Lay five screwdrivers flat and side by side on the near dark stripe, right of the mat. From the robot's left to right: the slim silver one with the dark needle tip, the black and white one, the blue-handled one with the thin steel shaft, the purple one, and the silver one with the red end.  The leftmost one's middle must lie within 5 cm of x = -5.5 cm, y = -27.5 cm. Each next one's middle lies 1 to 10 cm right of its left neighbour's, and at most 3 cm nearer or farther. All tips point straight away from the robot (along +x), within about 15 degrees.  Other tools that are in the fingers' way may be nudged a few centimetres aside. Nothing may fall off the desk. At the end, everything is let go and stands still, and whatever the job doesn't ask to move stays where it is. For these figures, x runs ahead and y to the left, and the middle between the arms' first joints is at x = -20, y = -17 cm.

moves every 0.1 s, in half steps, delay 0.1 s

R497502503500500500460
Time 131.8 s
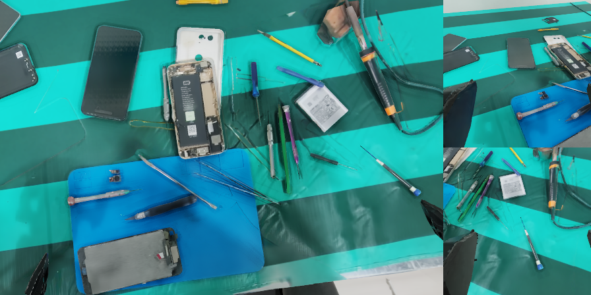C581 R571673264457560567587507549080e581666200 L437674247528524593596493473080e460683184

R495504507500502500460
R484510519500504500460
R471516529501504498473
R460524540499506497485
R455532542496508499495
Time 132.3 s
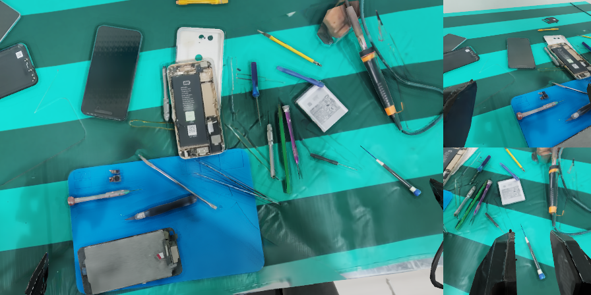C581 R568675268458559569588507547023e581669204 L437674247528524593596493473080e460683184

R455534542496510499500e490524552
R458534539497510497500e489516543
R452532535496506499500
R451530536496504499500
R451530536494504500500
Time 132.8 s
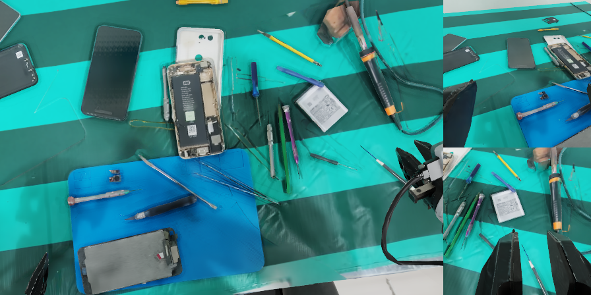C581 R559681278466560572592505539020e578674215 L437674247528524593596493473080e460683184

R449530536494504500500
R444532538494506500500
R441534541494506500500
R429542547491508496500
R422550555488510493500
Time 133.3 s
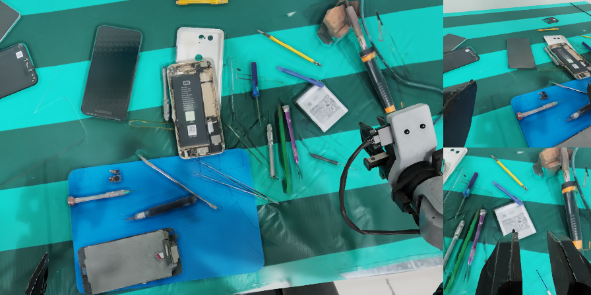C581 R549687288472563572594505532020e572677226 L437674247528524593596493473080e460683184

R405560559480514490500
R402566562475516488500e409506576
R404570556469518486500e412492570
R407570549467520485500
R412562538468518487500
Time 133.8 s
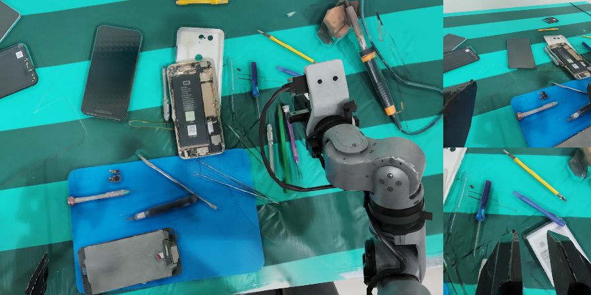C581 R528701301484576563598504520020e554679242 L437674247528524593596493473080e460683184

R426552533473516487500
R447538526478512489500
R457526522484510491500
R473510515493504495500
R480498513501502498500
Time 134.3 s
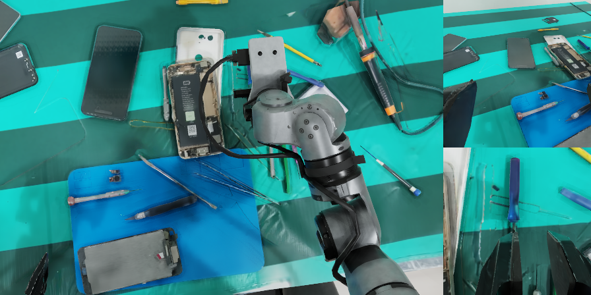C581 R516712306496589546600500508020e540674251 L437674247528524593596493473080e460683184

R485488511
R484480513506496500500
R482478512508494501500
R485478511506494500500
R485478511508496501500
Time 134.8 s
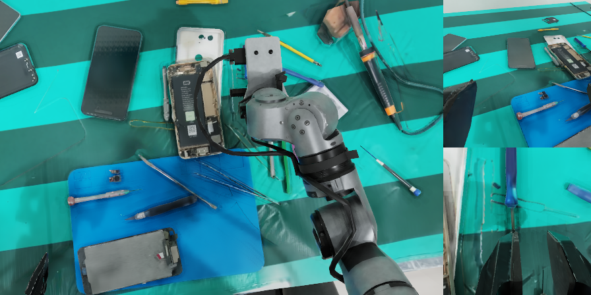C581 R515714306497590544600500506020e539673252 L437674247528524593596493473080e460683184

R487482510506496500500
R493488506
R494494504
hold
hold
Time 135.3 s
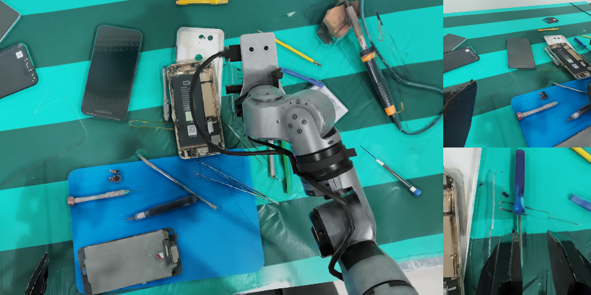C581 R513711307496588547600500508020e538672252 L437674247528524593596493473080e460683184

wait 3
R500502506502500501500
R499502514504500501500
R498504527508498501500
R501508535513498499500
R501512535512500498500
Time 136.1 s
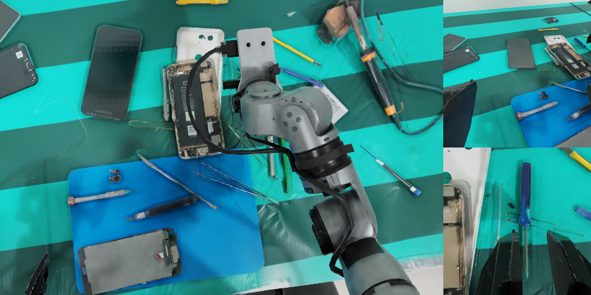C581 R512712311494586551600501510020e538670254 L437674247528524593596493473080e460683184

R500514532509500499500
R503520529
R507530525
R507530520
R510528519
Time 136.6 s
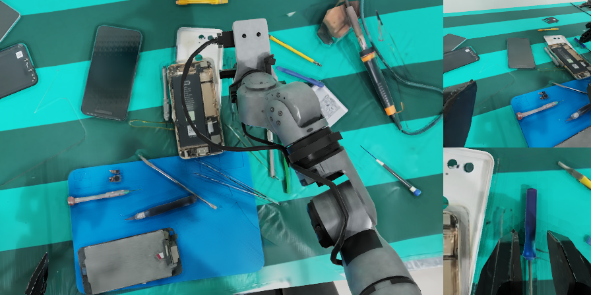C581 R511716316494584554599501511020e537667256 L437674247528524593596493473080e460683184

R506520513
R505516509
R505508504
R506508500
R506508496499500497480
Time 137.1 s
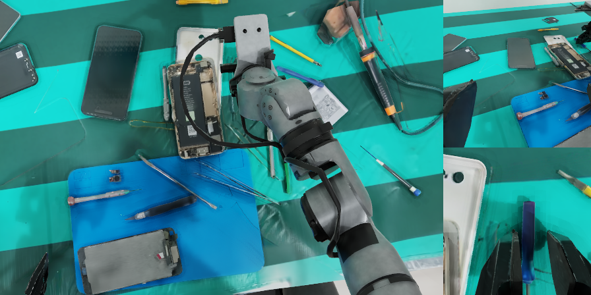C581 R511718319494584555600501510020e535664258 L437674247528524593596493473080e460683184

R506508496499500497480
R509506495499502497492
R509506495497502497492
R509506495496502499492
R506496496
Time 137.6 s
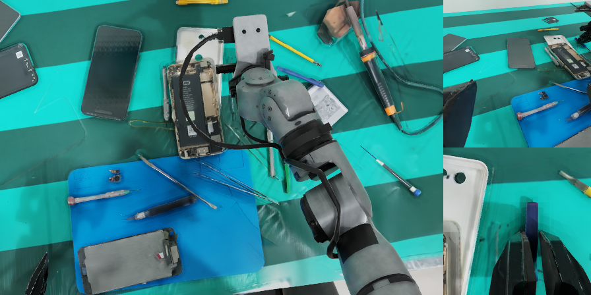C581 R511718319494583555599501510009e535665258 L437674247528524593596493473080e460683184

R506484496
R503464497
R495446502
R490438503502494505492
R493440497502488505492
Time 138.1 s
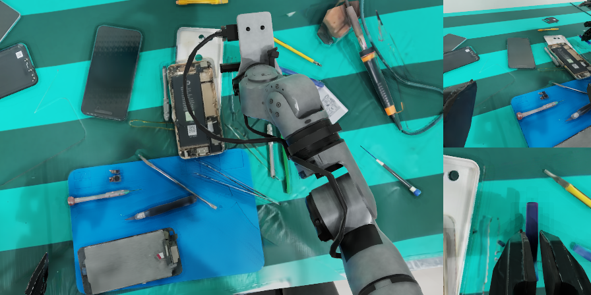C581 R513714318497585553599498510009e537665258 L437674247528524593596493473080e460683184

R497450490500478504492
R499464480498470506492
R504476467496454505492
R504484457494440504492
R507488449493430501492
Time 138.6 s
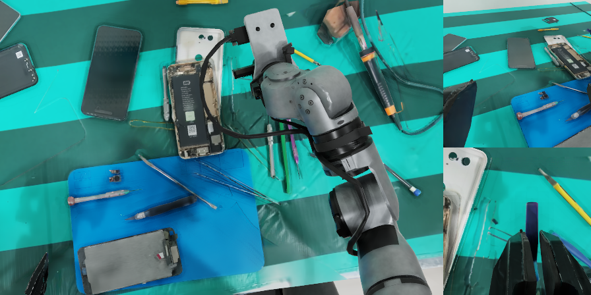C581 R517707314487586549595498530009e545665258 L437674247528524593596493473080e460683184

R502492441492426503492
R501496438491426501492
R501496438493428501492
R505494444496428500492
R508490447497428501492
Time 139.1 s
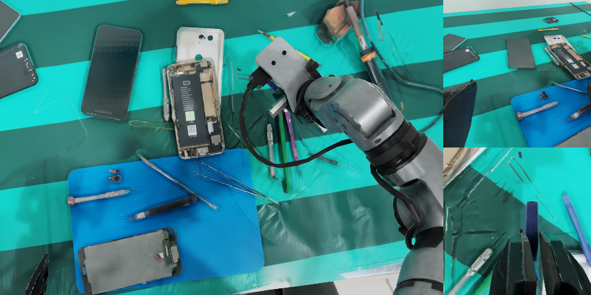C581 R523707302468590529568500573009e563659257 L437674247528524593596493473080e460683184

R510490444499422502492
R515490441499418502492
R518490438501412503492
R518490438503412503492
R519488441503412503492
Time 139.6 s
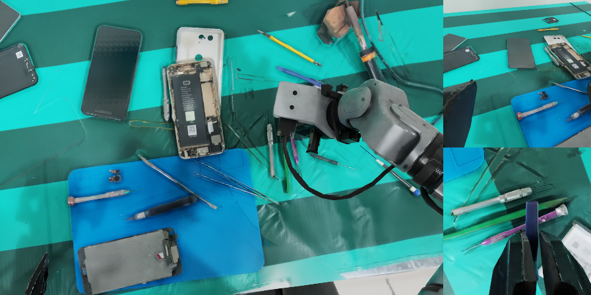C581 R529707288459591504516503599009e574650254 L437674247528524593596493473080e460683184

R524490441502416505492
R527490444502418505492
R530492447501422507492
R531490450501422507492e510508485
R534490447501422509492
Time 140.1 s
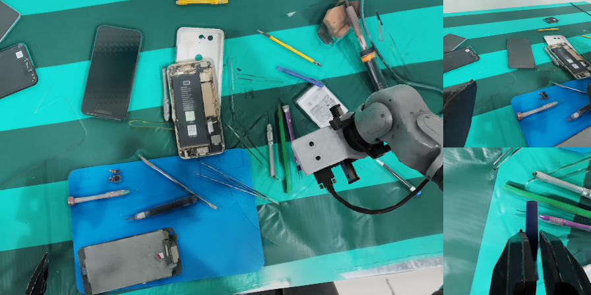C581 R535707274462589476455505589009e579648250 L437674247528524593596493473080e460683184

R535488450503420510492
R533486451502416512492
R539494447496416509492
R539502440493414508492
R542512439493414506492
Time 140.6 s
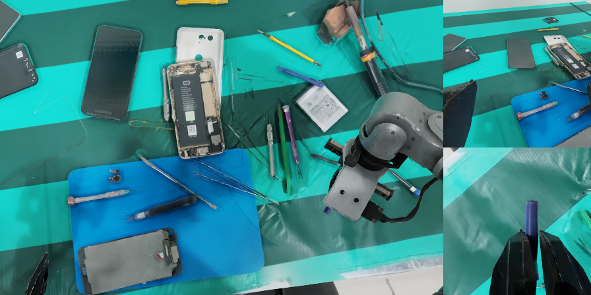C581 R543706260480586454411503546009e579650249 L437674247528524593596493473080e460683184

R541518441491416505492e486508514
R536520452492430503492e486504514
R531522461493442501492
R519518473495464502492
R512514487499480504492
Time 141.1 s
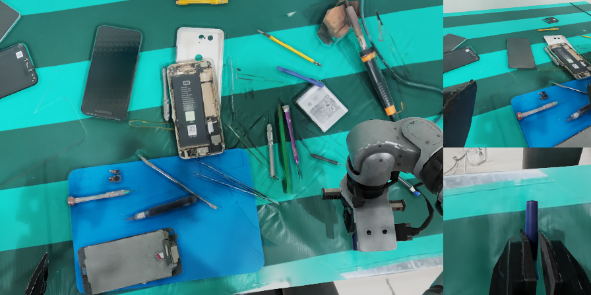C581 R550710249507583444400503492009e575653252 L437674247528524593596493473080e460683184

R505506498499494502492
Re498492506
R499498504e498490506
hold
hold
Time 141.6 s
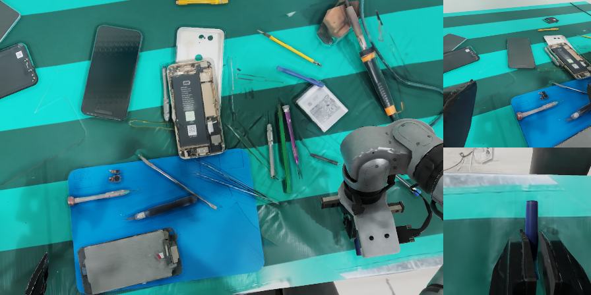C581 R551712247510582444401502485009e574653252 L437674247528524593596493473080e460683184

R500498504
R499498504
hold
hold
hold
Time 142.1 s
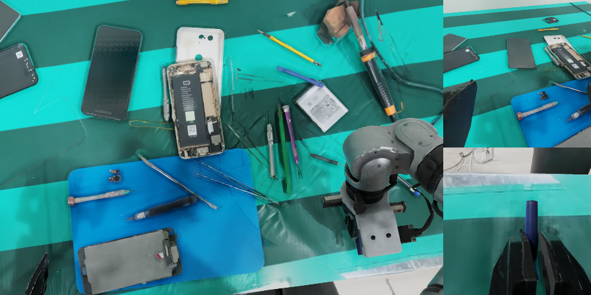C581 R552712248510582444401502486009e574653252 L437674247528524593596493473080e460683184

R498506499
R498514499
R500524500
R501530503
R501528503e485504511
R503524503e487498512
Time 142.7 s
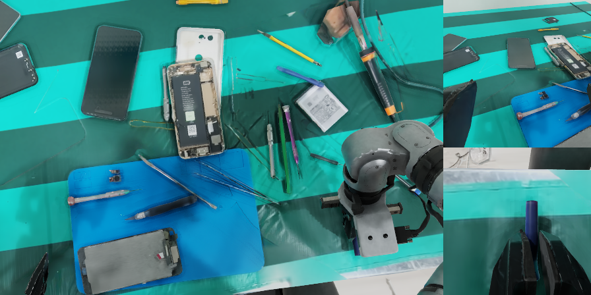C581 R550716248507582443401500488009e573655252 L437674247528524593596493473080e460683184

R506518500
R506514496
R503506499501498498514
R503504497501498498512
R503504497501498498508
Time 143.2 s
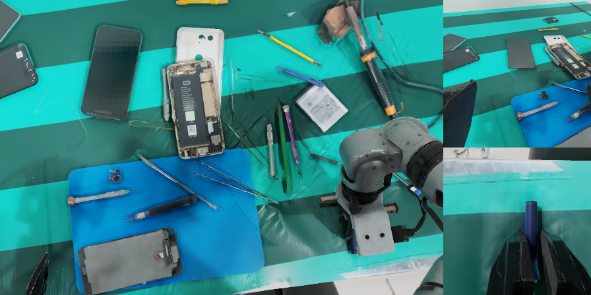C581 R551718248507582444401500487015e572655254 L437674247528524593596493473080e460683184

R504504500
R504502500
R504502500
R503492499
R503480499
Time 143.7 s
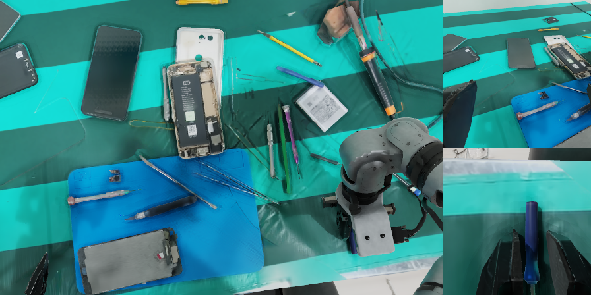C581 R551718248508583444401501487019e572655253 L437674247528524593596493473080e460683184

R500460500
R492446499
R494446500502496501500
R496448500504494500500e506448507
R501460509513488494500e503450508
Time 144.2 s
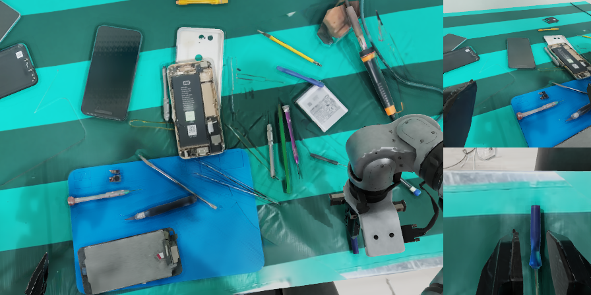C581 R553710249512584447401505485019e575648253 L437674247528524593596493473080e460683184

R508472512519484490500
R517490517527474485500
R523496533537466483500
R528498548544454487500
R533498558549448491500
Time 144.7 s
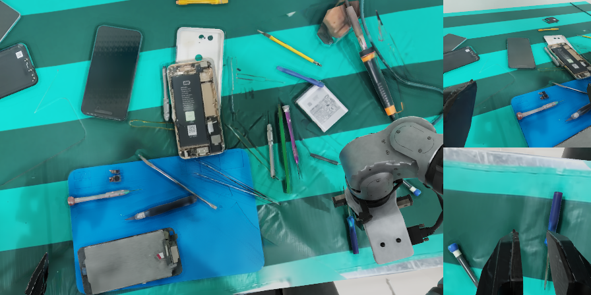C581 R556706254527590467406518471019e576641253 L437674247528524593596493473080e460683184

R532498560539446500500
R529498557527446507500e514484486
R526498549514454512500
R525496540506462513500
R521500534499470513500
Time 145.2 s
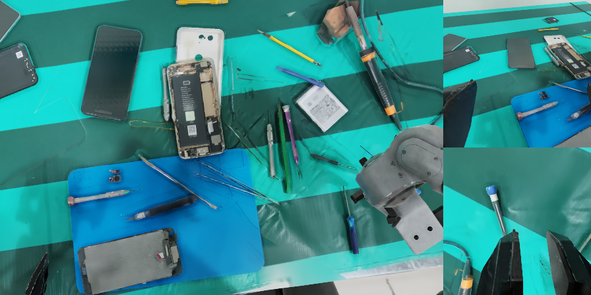C581 R563706265529596499421524444019e579638250 L437674247528524593596493473080e460683184

R522502532496474509500
R520508530494478509500
R519514529494478509500
R516516526495482507500
R514516525499486504500
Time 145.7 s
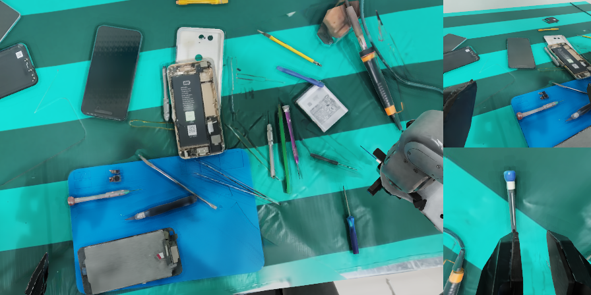C581 R566709269519598499431513429019e580640249 L437674247528524593596493473080e460683184

R508512518499492502500e493492508
R506512511e493488508
R505506504
R507504499
R504500501
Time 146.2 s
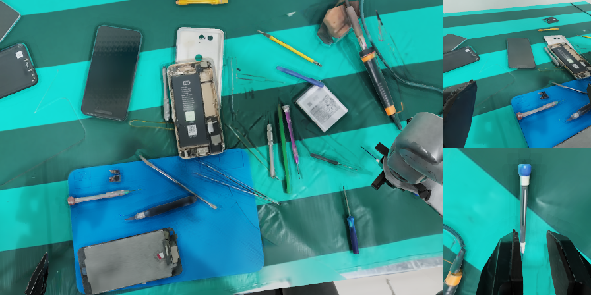C581 R567711272518598498434511425019e579639251 L437674247528524593596493473080e460683184

R502498505
R502496505
R502496505
hold
hold
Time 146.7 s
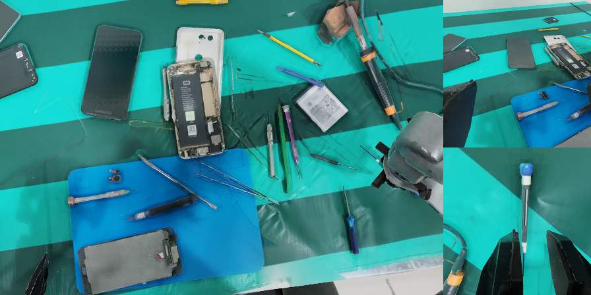C581 R567711272518598499434511426019e579639251 L437674247528524593596493473080e460683184

hold
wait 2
R502508501
R506514500
R509524499
R507532499
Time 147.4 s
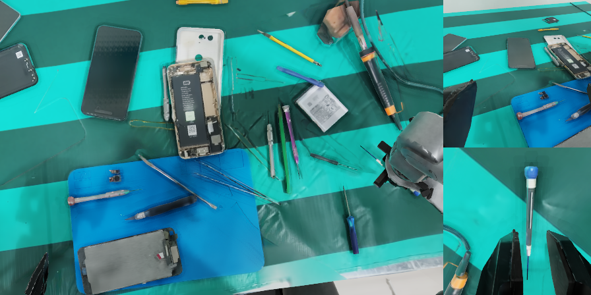C581 R568712272518598499434512426019e579640251 L437674247528524593596493473080e460683184

R504530500
R503526499
R501518498
R501514498e495494507
R499508497e495492507
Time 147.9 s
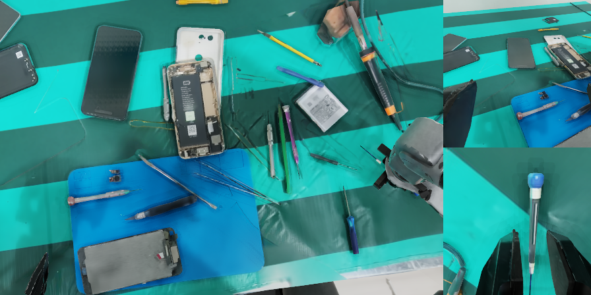C581 R570717273519598500434512426019e579642251 L437674247528524593596493473080e460683184

R498506495
R498508488495500502480
R497506492497500501480
R496504494499500502493
R496504494
